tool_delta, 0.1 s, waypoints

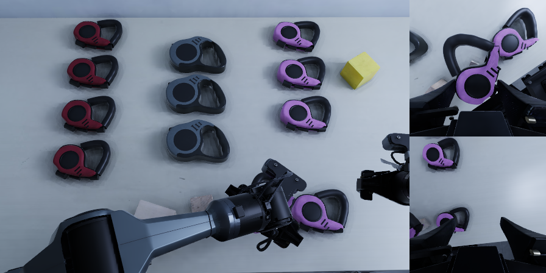R 377 721 207, 1 97 25, 100 1 -9, 99. L 131 766 155, 11 99 13, 79 -1 -61, 84. Camera 851, 2 92 40, 100 -2 0

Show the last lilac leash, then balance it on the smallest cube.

R501500500500499500501 L497497517502500500459
